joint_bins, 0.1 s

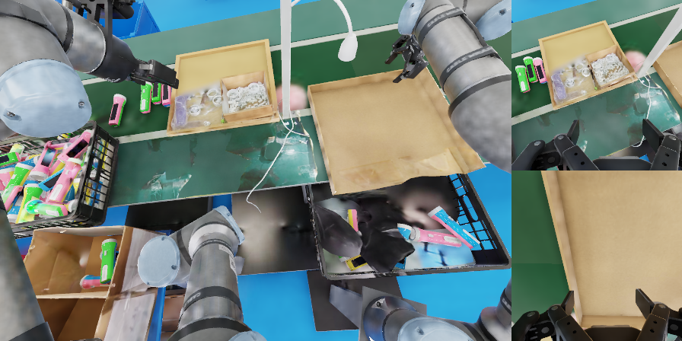R joints -82 -138 -52 -82 112 -283, 790 -218 131, -9 37 -93, -94 -34 -5, 87. L joints -45 -54 -111 -85 70 42, 377 362 411, 47 -2 -88, -1 -100 1, 87. Camera 75 -4 751, 36 23 -90, 27 -95 -14

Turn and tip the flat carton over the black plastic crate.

128 128 128 128 128 128 254 128 128 128 128 128 128 255
